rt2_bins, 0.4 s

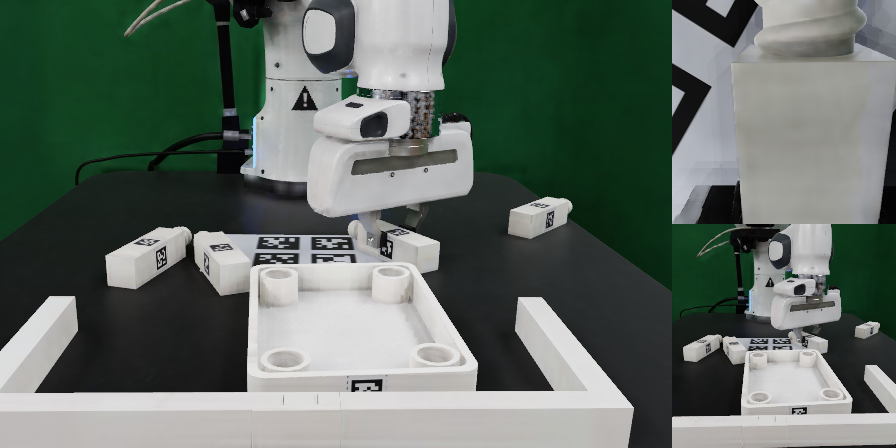R 323 78 25, 1 0 -100, -49 87 0, 30. Camera 1019 -65 239, -95 11 -28, 11 99 2

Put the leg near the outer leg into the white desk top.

0 127 127 157 128 130 126 208
